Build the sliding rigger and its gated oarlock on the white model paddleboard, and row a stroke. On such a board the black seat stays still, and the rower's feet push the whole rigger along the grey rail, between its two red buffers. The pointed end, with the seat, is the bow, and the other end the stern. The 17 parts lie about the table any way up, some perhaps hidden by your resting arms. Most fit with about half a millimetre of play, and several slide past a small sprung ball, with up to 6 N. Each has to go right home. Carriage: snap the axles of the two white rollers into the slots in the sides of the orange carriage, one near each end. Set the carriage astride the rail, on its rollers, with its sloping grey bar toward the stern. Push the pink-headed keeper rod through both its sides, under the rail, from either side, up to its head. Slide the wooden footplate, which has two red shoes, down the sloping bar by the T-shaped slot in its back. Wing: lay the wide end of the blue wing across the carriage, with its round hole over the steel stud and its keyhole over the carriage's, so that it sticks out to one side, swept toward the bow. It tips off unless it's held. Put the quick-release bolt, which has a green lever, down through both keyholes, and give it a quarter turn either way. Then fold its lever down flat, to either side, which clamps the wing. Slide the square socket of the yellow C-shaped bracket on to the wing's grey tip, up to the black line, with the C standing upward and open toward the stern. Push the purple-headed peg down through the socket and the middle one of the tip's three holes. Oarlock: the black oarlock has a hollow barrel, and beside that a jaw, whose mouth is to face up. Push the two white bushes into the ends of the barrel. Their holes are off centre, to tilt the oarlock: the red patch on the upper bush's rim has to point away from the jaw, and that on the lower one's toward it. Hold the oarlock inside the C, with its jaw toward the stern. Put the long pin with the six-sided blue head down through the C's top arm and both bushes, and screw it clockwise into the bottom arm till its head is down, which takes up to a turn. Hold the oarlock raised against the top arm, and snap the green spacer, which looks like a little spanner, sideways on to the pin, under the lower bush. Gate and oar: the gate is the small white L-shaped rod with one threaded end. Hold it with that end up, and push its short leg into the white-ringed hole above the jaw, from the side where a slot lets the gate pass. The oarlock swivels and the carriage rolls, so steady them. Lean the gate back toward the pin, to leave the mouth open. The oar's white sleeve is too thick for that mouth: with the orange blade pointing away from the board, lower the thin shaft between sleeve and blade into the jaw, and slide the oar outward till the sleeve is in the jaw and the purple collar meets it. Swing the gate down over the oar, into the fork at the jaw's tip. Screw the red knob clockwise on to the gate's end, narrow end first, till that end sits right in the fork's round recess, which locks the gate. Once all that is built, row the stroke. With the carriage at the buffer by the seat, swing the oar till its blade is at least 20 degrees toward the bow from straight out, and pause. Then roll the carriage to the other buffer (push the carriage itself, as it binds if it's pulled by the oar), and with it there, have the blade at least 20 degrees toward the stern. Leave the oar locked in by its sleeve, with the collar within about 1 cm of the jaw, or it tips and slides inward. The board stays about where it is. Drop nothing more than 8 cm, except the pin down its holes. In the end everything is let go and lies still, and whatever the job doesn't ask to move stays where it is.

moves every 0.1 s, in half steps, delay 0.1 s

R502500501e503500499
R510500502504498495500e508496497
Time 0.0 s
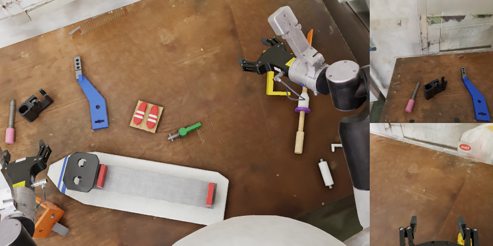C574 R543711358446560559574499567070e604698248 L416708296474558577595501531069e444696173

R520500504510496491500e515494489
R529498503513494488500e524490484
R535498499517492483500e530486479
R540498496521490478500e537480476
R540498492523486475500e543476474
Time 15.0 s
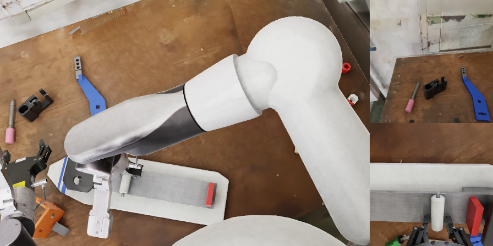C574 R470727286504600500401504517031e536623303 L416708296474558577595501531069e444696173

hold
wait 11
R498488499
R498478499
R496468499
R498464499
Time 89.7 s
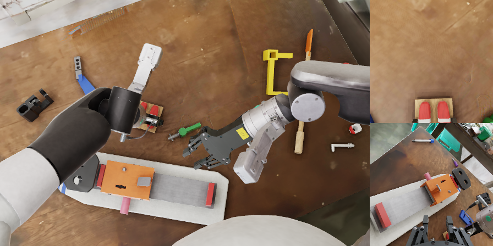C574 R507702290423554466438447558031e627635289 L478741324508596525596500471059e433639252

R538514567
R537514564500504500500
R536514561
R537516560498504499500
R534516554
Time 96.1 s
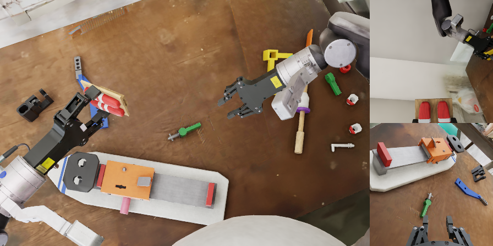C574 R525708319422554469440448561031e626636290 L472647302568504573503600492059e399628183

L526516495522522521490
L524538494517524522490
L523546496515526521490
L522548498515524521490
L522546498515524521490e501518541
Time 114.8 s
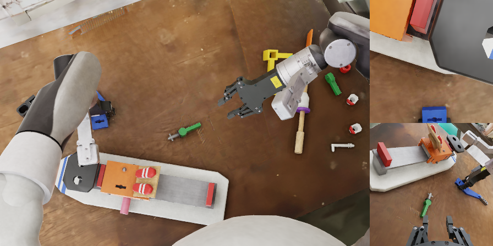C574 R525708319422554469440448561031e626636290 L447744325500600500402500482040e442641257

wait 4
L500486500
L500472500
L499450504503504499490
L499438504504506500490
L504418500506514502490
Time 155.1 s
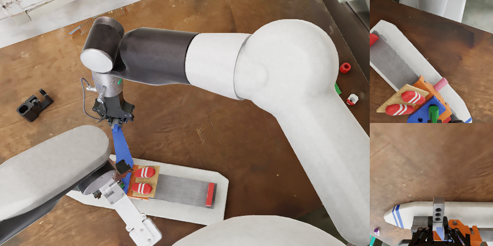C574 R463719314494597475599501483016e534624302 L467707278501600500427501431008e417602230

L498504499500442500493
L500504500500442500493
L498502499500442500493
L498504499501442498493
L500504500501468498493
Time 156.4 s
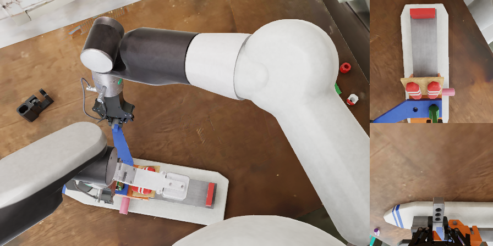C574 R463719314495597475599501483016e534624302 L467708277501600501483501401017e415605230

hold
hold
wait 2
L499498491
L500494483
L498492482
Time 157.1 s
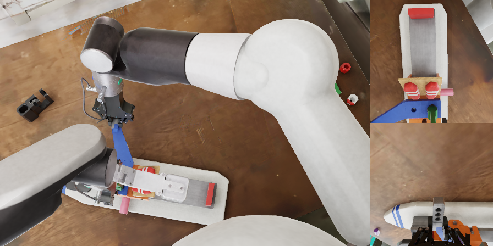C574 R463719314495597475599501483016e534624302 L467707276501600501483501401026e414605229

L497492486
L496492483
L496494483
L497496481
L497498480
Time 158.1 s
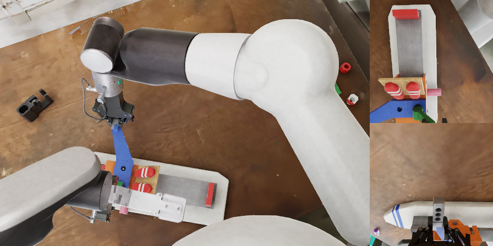C574 R463719314495597475599501483016e534624302 L466707268501600502483502401027e411605223

L498514484
L498514484
L500516485
L499516487
L500516489
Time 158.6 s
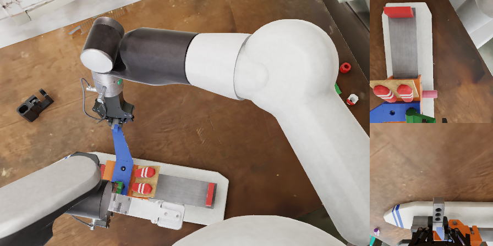C574 R463719314495597475599501483016e534624302 L465710266501600502483502401027e410606223

L499512491
L500512494
L500514494
L500512494
L500510496
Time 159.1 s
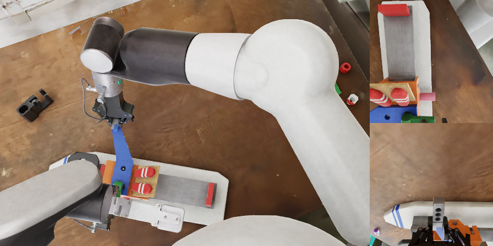C574 R463719314495597475599501483016e534624302 L465713265501600501483501401027e410608223

L500508496
L501506496
L501504498
L500504496
L500504496
L501504496
L501504496
L500504496
L500504496
L501504496
L501504496
L500504496
L500504496
L501504496
L501506496
L500508496
L500510496
L500512496
L500510496
L500508496
L498504493
L498502493
L500504494
L500504494e500508504
L500504494
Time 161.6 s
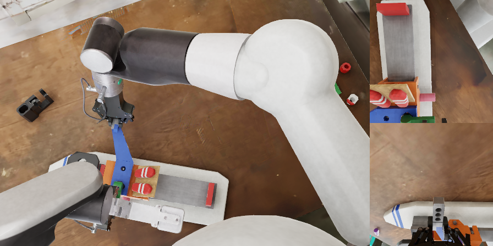C574 R463719314495597475599501483016e534624302 L465714265501600502483502401025e410609223

L500504494
L500504494
L500504494
L500504494
L500504494
L500504494
R500500500502500501514 L500504494
R500500500502500501509 L500504494
R503500499500500500506 L500504494
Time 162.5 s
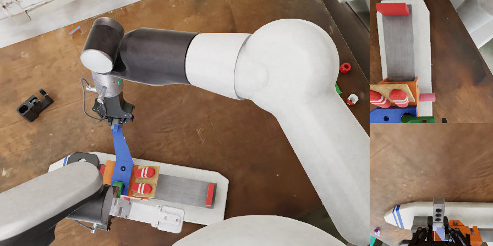C574 R463719314494597476598502483024e534624302 L465714265501600502483502401025e410609223

R502502494 L500504494
R502500494 L500504494
R500500494 L500504494
R500500496 L500504494
R500500496 L500504494
R501490498 L500490496
R499480502 L500476496
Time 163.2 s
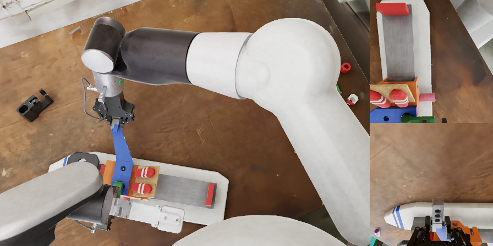C574 R463719314494597476598502483024e534623302 L465714264501600501483501401026e410608223

R500468504 L500460500
R500462506 L500450504
R500464506 L500454504
R499470504 L500460504
R500482500 L501478503
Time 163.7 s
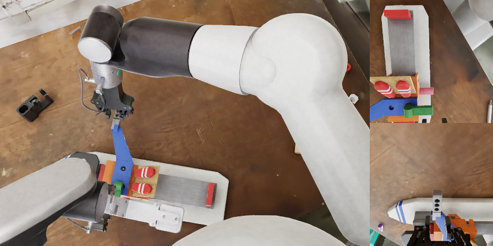C574 R463711316494597475598501483024e535620302 L465704264501600500483500401026e410604219

R499492497 L501492503
R500498496
R500500496
R500500496
R500500494
R501500492
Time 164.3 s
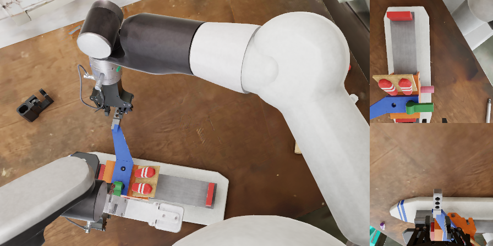C574 R463710317494597476598502483024e536620302 L465703264501600501483501401026e410603219

R499500491
R498500493
R500500494
R500500494
R500500494
R500500494
R495500490495500502500e502502501
R488502476489504506500e505506504
R475504460482512512500e513512510
R464504443472520517500e520520514
R454498432464528520500e525526518
R448490430457534522500e531532521
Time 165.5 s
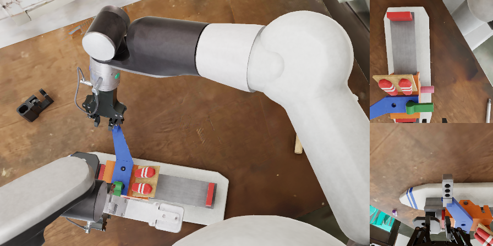C574 R455710307477589461594510466024e540624305 L465703264501600501483501401026e410603219

R441476432449540525500e539538522
R441464442446546524500e544542524
R443452458443552520500e551544522
R451444478440556517500e558548521
R462442498437558514500e564550519
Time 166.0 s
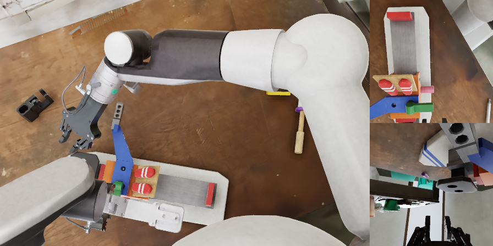C574 R439700296441559445570502428024e550633310 L465703264501600501483501401026e410603219

R476444516433558506500e568552514
R492452531432556499500e570552508
R510460540433554495500e576550504
R528470543433548491500e580548499
R543478538434542487500e580546493
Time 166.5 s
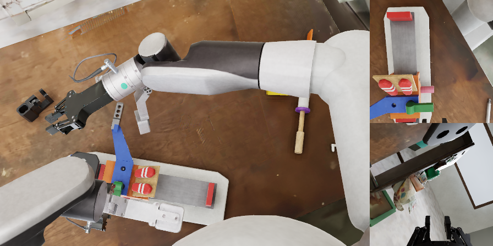C574 R437686306412527461520447418024e569646312 L465703264501600501483501401026e410603219

R555484530437534486500e582542489
R567486516439526485500e581538485
R574488503445518482500e579532480
R578486488448510484500e576526476
R582482478454504486500e575520474
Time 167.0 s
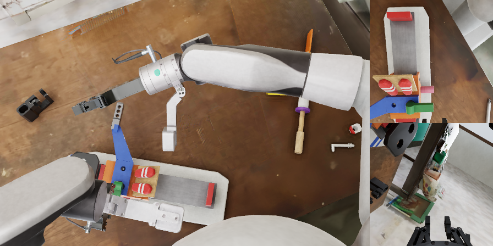C574 R453683310408524469492410456024e589654308 L465703264501600501483501401026e410603219

R583478468460500486500e571514472
R582472461466496489500e567508471
R579468454473490492500e560504472
R574470454478488491500e554500472
R567470456481488493500e547498473
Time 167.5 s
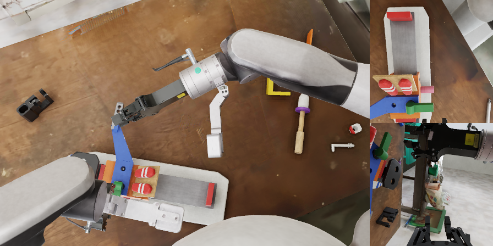C574 R474676300413524456482403484024e605657301 L465703264501600501483501401026e410603219

R560472457486490497500e542496476
R552474460490490498500e537494478
R543480467493490497500e526494482
R529484475496492499500e518496488
R516490482e511498494
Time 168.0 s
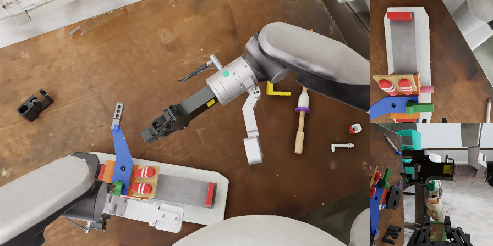C574 R487671292418522447480403490024e613656297 L465703264501600501483501401026e410603219

R506494490e506500496
R502496494
R500496496
R500496496
R500496496
R500496496
R500496496
R500496496
R499498497
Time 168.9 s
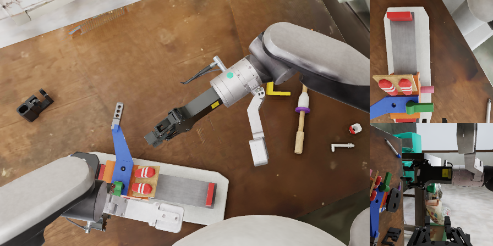C574 R488670291418522447480403491024e614656296 L465703264501600501483501401026e410603219

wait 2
R501504509496504499500e501502498
R505516541490512494500e505504493
R516536586481526488500e511508489
R531558624472538483500e516510482
R552582647463546479500e520512478
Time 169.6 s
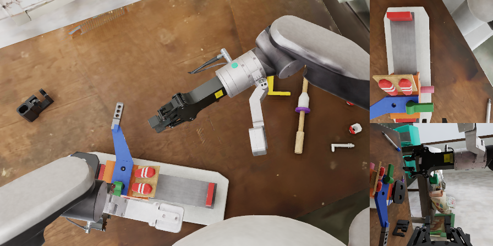C574 R490676306412522458473404508024e616657294 L465703264501600501483501401026e410603219

R581602661458552477500e523512475
R612618663453556473500e524512471
R643628655450558474500e527510470
R667630637449558476500e528508468
R687626615449558476500e528504468
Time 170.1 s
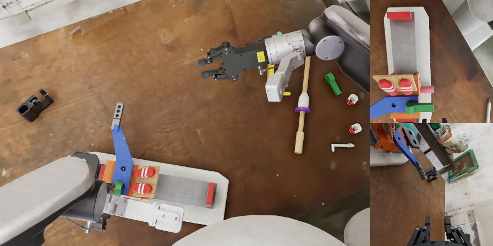C574 R521705346405531493471426561024e622660287 L465703264501600501483501401026e410603219

R693612589454554480500e525500469
R692596565461550485500e524498473
R676576544466544489500e520496476
R651556525471536491500e516496481
R614538515481526493500e512496485
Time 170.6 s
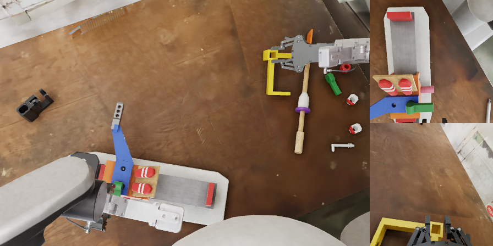C574 R565726362412543518497455589024e627660281 L465703264501600501483501401026e410603219

R570522508491516496500e507496492
R529510503496506499500e503498497
R509504499
hold
hold
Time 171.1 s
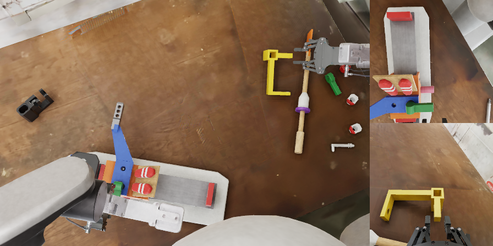C574 R574729363414546522502459591024e628660280 L465703264501600501483501401026e410603219

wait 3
R490506503
R483510506
R476512508
R476512508
R483508506
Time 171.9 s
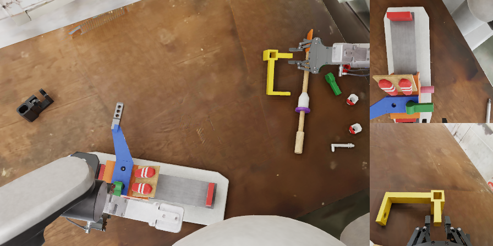C574 R570731364414546522502459591024e626662281 L465703264501600501483501401026e410603219

R487506506
R487508506
R485508505
R492504503
R492504503
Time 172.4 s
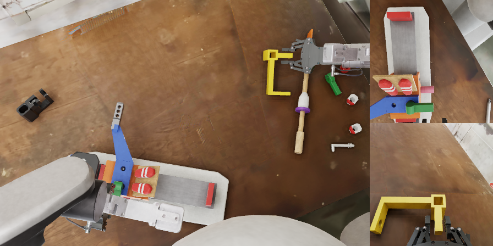C574 R567732364414546522502459591024e624664282 L465703264501600501483501401026e410603219

R490506505
R490504503
R495502502499500502490
R497502503499500502490
R497502503500502500479
